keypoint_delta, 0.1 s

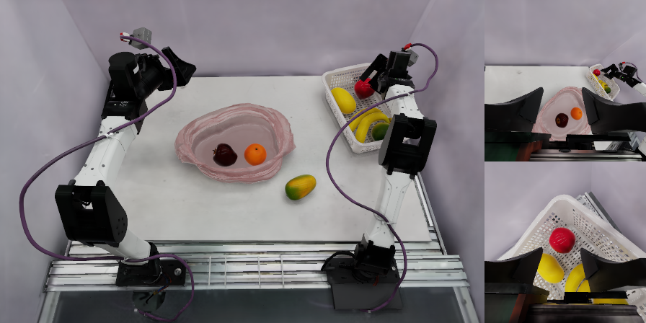R 454 843 817, 21 56 80, 81 36 -47, 84. L -195 612 663, 42 15 90, 84 -43 -32, 84. Camera 958, -3 86 51, 100 3 0

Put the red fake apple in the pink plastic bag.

R483523513525501504519503479 L500500500500500500500500500
